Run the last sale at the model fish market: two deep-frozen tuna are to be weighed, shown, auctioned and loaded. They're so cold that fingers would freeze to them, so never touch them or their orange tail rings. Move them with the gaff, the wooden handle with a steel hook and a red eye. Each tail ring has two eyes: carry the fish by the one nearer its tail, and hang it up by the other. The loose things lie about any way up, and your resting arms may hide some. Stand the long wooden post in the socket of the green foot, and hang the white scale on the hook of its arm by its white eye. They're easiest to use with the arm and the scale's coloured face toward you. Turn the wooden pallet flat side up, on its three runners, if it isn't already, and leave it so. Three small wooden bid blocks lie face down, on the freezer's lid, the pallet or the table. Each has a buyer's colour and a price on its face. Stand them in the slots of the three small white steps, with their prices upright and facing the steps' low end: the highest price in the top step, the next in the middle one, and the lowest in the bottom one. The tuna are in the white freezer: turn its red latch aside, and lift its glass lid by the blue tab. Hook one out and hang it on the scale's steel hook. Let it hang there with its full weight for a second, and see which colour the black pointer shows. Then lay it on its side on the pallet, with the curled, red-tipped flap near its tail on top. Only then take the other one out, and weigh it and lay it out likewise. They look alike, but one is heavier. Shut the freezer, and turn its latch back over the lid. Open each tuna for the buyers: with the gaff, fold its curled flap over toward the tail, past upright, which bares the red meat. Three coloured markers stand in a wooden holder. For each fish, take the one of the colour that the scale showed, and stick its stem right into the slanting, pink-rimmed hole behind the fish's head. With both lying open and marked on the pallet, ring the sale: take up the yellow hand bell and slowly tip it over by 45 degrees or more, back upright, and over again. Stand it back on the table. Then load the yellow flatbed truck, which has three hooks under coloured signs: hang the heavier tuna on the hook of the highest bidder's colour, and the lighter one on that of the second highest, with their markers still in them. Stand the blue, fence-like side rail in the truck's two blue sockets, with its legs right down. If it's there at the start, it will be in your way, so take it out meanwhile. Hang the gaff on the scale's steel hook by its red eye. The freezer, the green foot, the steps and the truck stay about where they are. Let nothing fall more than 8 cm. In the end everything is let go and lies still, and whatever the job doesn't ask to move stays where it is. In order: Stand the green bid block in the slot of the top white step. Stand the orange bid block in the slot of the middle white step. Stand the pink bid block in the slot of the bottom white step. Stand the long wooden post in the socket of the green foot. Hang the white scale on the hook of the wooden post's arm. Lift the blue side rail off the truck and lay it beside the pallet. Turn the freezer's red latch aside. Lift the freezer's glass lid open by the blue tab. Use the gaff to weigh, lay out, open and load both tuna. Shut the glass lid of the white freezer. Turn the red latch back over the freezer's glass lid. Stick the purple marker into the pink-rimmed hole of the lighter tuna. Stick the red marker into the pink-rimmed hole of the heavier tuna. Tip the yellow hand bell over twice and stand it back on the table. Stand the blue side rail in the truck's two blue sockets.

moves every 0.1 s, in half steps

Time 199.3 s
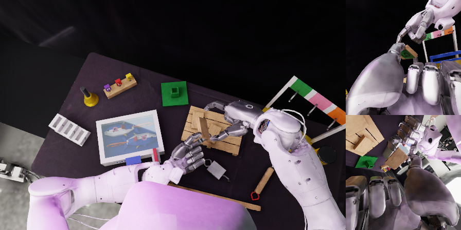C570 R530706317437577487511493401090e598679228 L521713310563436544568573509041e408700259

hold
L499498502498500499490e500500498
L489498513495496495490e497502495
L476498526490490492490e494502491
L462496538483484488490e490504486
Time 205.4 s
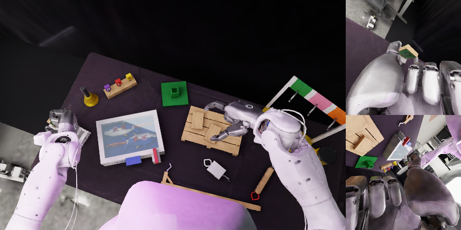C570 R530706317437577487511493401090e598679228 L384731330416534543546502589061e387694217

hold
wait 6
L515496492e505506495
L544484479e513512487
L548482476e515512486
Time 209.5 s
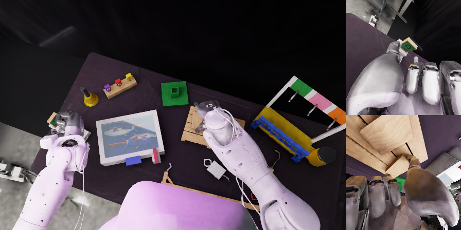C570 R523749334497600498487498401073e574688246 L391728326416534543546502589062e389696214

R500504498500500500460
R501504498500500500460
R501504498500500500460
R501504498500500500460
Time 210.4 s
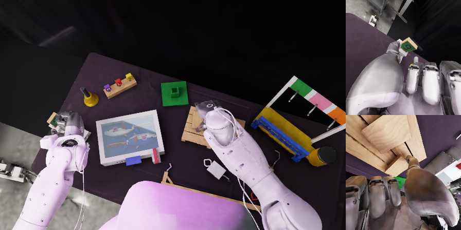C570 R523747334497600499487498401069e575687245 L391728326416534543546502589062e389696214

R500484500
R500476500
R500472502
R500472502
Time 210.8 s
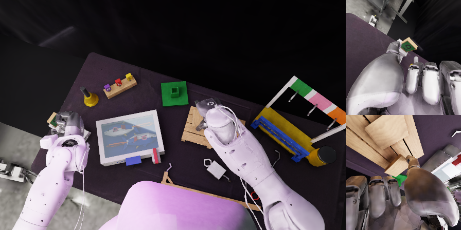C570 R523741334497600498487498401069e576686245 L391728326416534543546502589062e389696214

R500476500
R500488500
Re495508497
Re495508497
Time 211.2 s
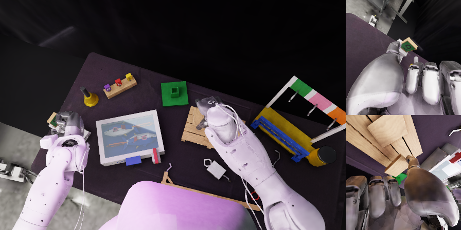C570 R523739334497600499487498401069e576686245 L391728326416534543546502589062e389696214

hold
hold
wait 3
R496502499497500503490e497498503
R483502496490496511490e492494508
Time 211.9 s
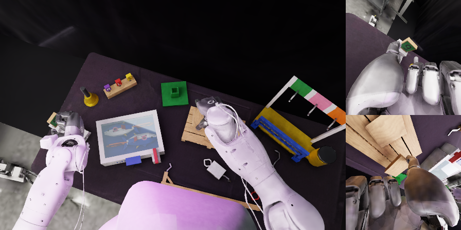C570 R522739334495600496487496401069e575686246 L391728326416534543546502589062e389696214

R465500492480492521490e487490515
R453494491475488531490e480486521
R440480490473486541490e477482524
R434462489472488548490e476478526
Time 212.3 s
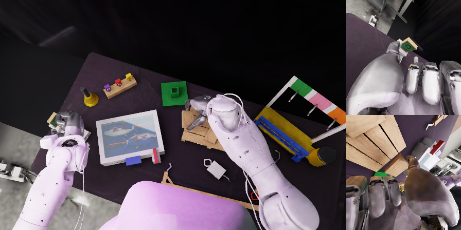C570 R511736331469592476500475403069e571683251 L391728326416534543546502589062e389696214

R435446493475488549490e474476527
R440432498478488553490e473476525
R449426500483490549490e475478523
R460428504488494542490e479480517
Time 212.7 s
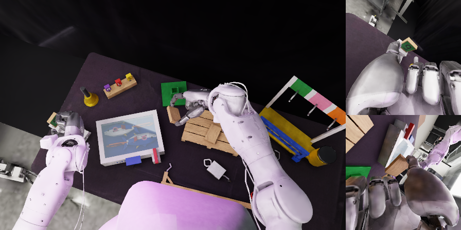C570 R500721331440569460520464409069e566678256 L391728326416534543546502589062e389696214

R472440505491496533490e483484514
R484464502496496519490e490490509
R494486499498498507490e495496503
hold
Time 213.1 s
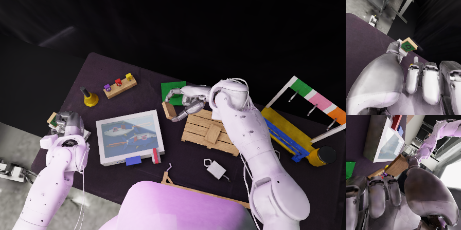C570 R497714332433560456526464410069e563676257 L391728326416534543546502589062e389696215

hold
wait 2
L507498504502502501500e500502502
L528494516504510507500e502504510
L554488528506522515500e503506520
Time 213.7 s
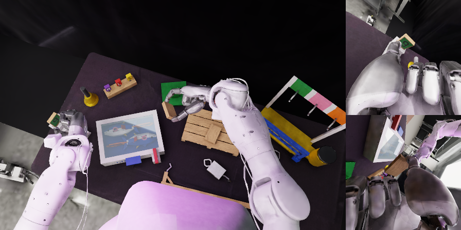C570 R497714332433560456526464410069e563676257 L396727329417529548551502586062e390697216

L581482538507532521500e501506529
L607476544510542526500e503506536
L628472543514550532500e502504541
L644468535517554537500e503504547
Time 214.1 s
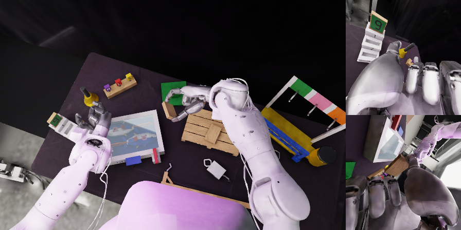C570 R497714332433560456526464411069e563676257 L416723337431510572573509568062e390698223

L656466522518556541500e503502549
L662470508519558545500e504498550
L663474492521560546500e502496551
L654482475523558546500e501492547
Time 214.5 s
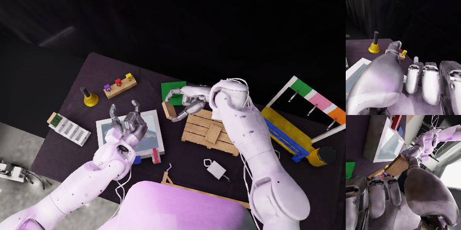C570 R497714332433560456526464411069e563676257 L452716339472480594590529533062e391698234

L643490461523554546500e501490545
L625498454521550544500e502490541
L603504450520544540500e500488535
L585510451519538537500e499488531
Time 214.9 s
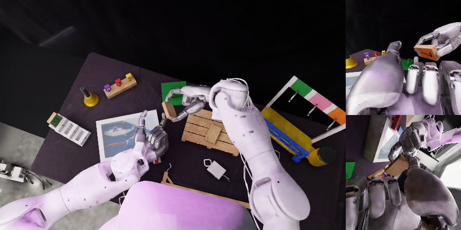C570 R497714332433560456526464411069e563676257 L482715329523461589581559505062e391695243

L563512456515532529500e500490525
L542510467511522522500e500492516
L522506482507512513500e500496510
L507502494e499498504
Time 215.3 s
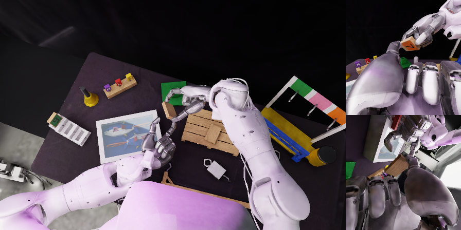C570 R497714332433560456526464411069e563676257 L490716323541459582572569499062e391694247

hold
hold
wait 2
L503498505
L506496509
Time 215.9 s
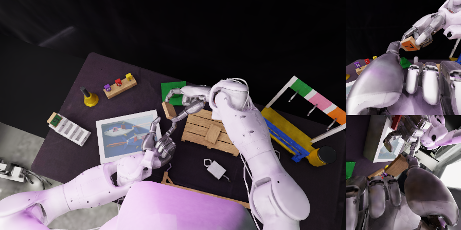C570 R497714332433560456526464411069e563676257 L490716324541459582572569499062e391694247

L507494511500498500500
L507494511
L504496507
L503498505e509514487
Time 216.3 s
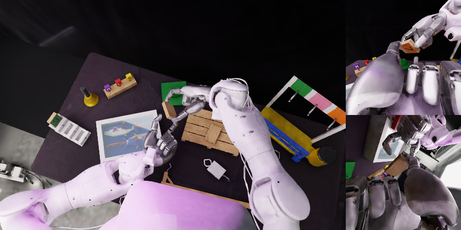C570 R497714332433560456526464411069e563676257 L491715325540459582572569499062e393695248

L504498507e511516487
L504498507
L504496507500498500500
L503496505
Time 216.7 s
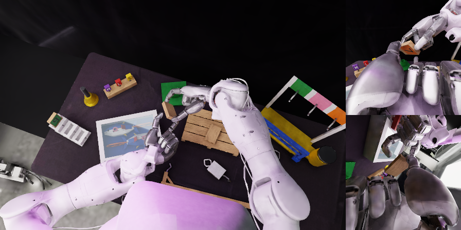C570 R497714332433560456526464411069e563676257 L492714327540459582572569500062e395697247

L503498505
L501498506
L501498506e508512490
L503498505e509514487
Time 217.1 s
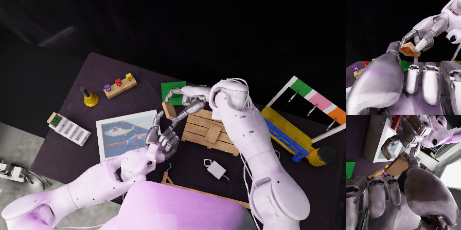C570 R497714332433560456526464411069e563676257 L492714328540459582572570500062e396698246

L503498503
L501498506
L504498507
L504498507
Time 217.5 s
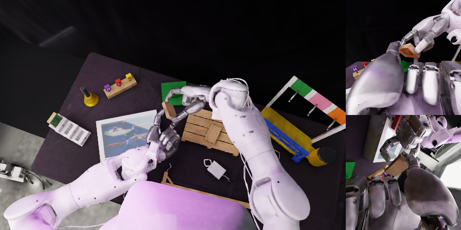C570 R497714332433560456526464411069e563676257 L493713329540459582572570500062e397699246

L503498505
L500498502500500500460e506508490
L500500500500500500460e505508488
L501502498498500500462
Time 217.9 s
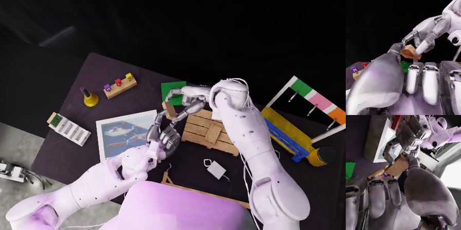C570 R497714332433560456526464411069e563676257 L493713330539459582572570500042e398700245

L501500498499500502462
L502502500500500500462
L500502500
hold
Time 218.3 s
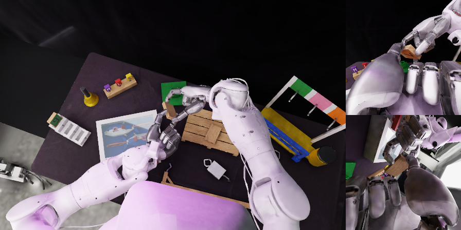C570 R497714332433560456526464411069e563676257 L493713330539459582572570500042e398700245

hold
hold
R500500502500500502527
R500500502500500502527
R500500500502500500520
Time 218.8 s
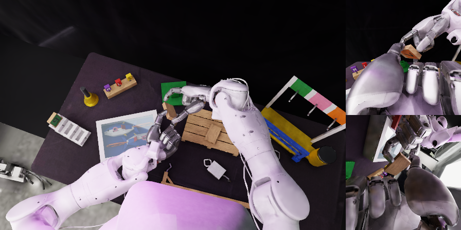C570 R497714332433560456526464410088e563676257 L493713330540460582572570500042e398701245

hold
hold
hold
hold
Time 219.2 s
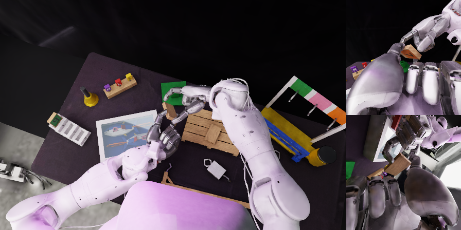C570 R497714332433560457526465410090e563675257 L493713330540459582572570500042e398701245

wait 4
R512490507e498488507
R534470523e495466515
R537462526e494460516
R515480513e496480509
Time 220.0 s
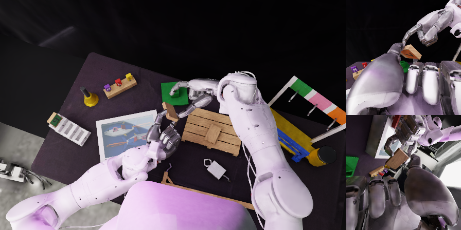C570 R503709335433560457526465410090e563671259 L493713330539459582572570500042e398701245

R500496502
hold
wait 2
L496500501498498499490e500500500
L485498508494494493490e497500495
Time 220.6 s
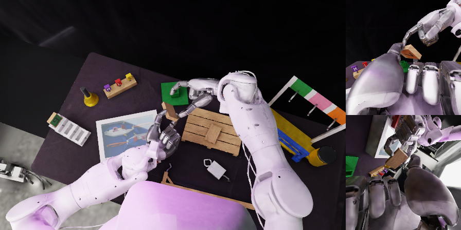C570 R503709336433560456526464410090e563670260 L492713330538460584573568500042e398701245

L469496518492488485490e495500489
L450498524489482480490e494500483
L433500529483476473490e490500478
L417502532480470468490e490500474
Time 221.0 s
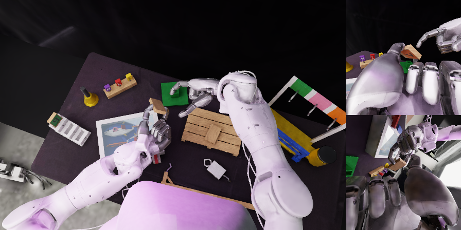C570 R503709336433560456526465410090e563670260 L480713336516465592584554506042e396701241

L403506534479464466490e489500472
L390510531479460462490e488498468
L378514523478458460490e486496466
L370520515476454460490e485494464
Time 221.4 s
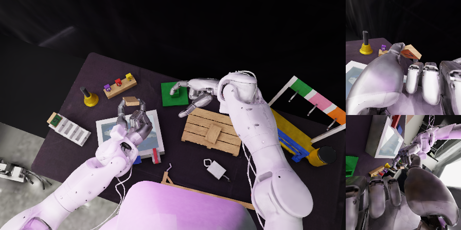C570 R503709336433560456526465410090e563670260 L458715342483479596591533524042e394700235

L364526508476452460490e485494464
L363528496478450460490e485492463
L367530485479450462490e485490463
L373532475479452464490e485488464
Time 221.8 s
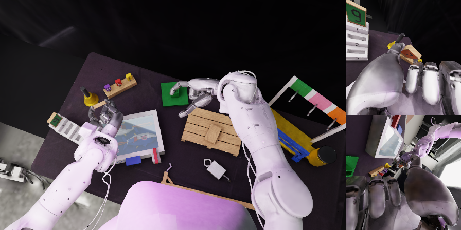C570 R503709336433560456526465410090e563670260 L425722340441511580581511558042e390698226

L381530467481454465490e485486464
L394528462482458467490e486486468
L410526458483462471490e489486472
L424520459486466477490e490488476
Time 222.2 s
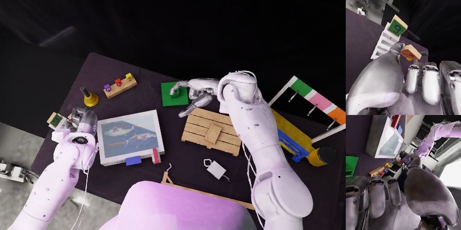C570 R503709336433560456526465410090e563670260 L405727332426534558563503578042e388695220

L438516464487470480490e491488480
L453512468489476482490e494490485
L468508477493484487490e495492487
L482506486497492495490e496496493
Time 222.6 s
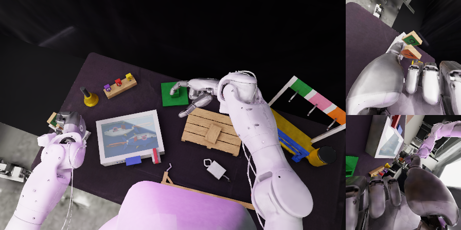C570 R503709336433560456526465410090e563670260 L394730325422549540547502588042e386693216

L495502495e499498496
hold
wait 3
R502504501503500495500e502498500
R510514508511498487500e508494500
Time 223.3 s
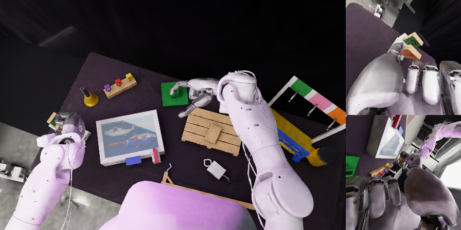C570 R503710336435563458526466410090e564669260 L393730325422549540546502589042e386693216

R522526515524494474500e513486501
R533536517536490462500e522480499
R544542520545484454500e530476497
R554544520550478451500e530470495
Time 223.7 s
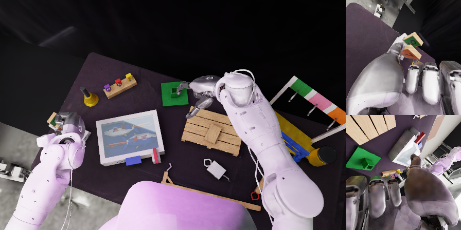C570 R510717339457586472526482405090e567666259 L393730325422549540546502589042e386693216

R557544515552470450500e534468494
R563546507552462450500e533466492
R563544495546454454500e535464490
R564544483539450458500e534466488
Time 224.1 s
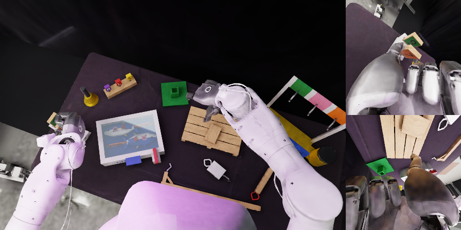C570 R525729340501600507556505417090e575657257 L393730325422549540546502589042e386693216

R558544468530450464500e532468486
R553544456522452472500e529470485
R548540451513454478500e525474486
R540534451508462482500e520478487
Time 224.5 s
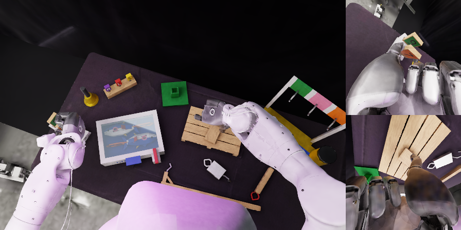C570 R536739330515596525583502444090e581651254 L393730325422549540546502589042e386693216

R529526460505472488500e516484490
R517514477501484496500e509492494
R506504492e503498497
hold
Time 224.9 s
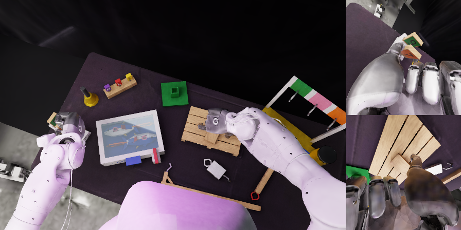C570 R540741326516595527588499452090e583650253 L393730325422549540546502589042e386693216

hold
hold
hold
R502512501502498500473
R503524505500496500473
